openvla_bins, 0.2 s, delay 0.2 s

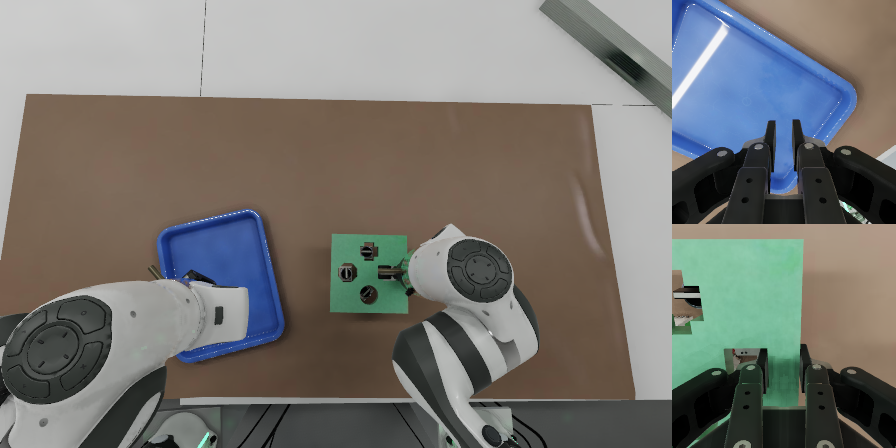R 149 110 650, -2 17 99, 100 2 2, 27. L -202 142 541, -1 16 99, 70 70 -10, 16. Camera 751, 2 -15 -99

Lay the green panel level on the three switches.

128 129 131 128 128 128 1 128 128 128 128 128 128 46
